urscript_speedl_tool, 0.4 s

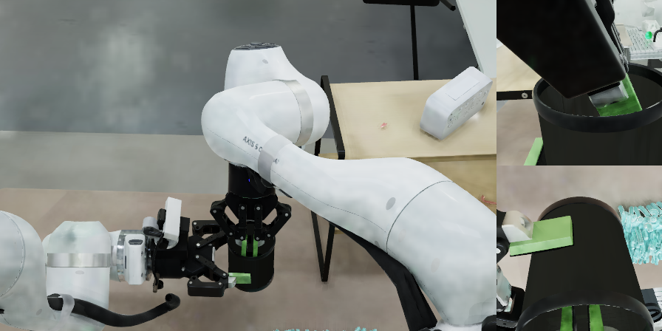R 2 859 650, -2 93 -37, 100 0 -6, 12. L 3 894 662, 100 2 0, 0 0 -100, 80. Camera 1075, 0 71 70, 100 0 0

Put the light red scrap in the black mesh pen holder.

speedl(in_tool([-0.055, 0.021, -0.175, 0.00, 0.11, 0.04]), a=5) # right
rq_move(185) # right
speedl(in_tool([0.001, 0.000, 0.000, 0.00, 0.00, 0.00]), a=5) # left
rq_move(139) # left
